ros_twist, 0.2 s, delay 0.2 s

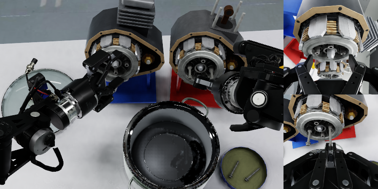R 462 -84 255, 56 10 -82, -16 -96 -23, 10. L 518 131 237, 77 -59 -25, 31 0 95, 79. Camera 96 67 902, 46 1 -89, 3 -100 0

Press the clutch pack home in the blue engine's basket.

right_twist: {linear: {x: -0.065, y: -0.006, z: 0.004}, angular: {x: 0.00, y: -0.01, z: 0.00}}
right_gripper: {position: 0.000}
left_twist: {linear: {x: -0.070, y: -0.004, z: 0.022}, angular: {x: 0.00, y: 0.01, z: 0.03}}
left_gripper: {position: 0.078}
